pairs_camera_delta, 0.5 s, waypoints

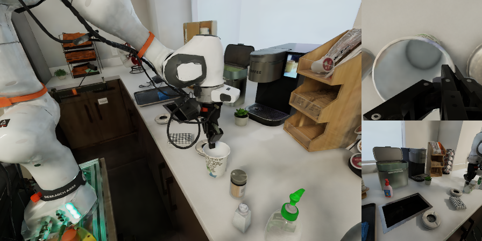R 107 84 615, 11 91 41, -25 -37 89, 5. Camera 484, -9 -87 -49

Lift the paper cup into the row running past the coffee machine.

position x=+38 y=-44 z=-7 rotation rx=-0.8 ry=-7.8 rz=-4.7 grip=-5
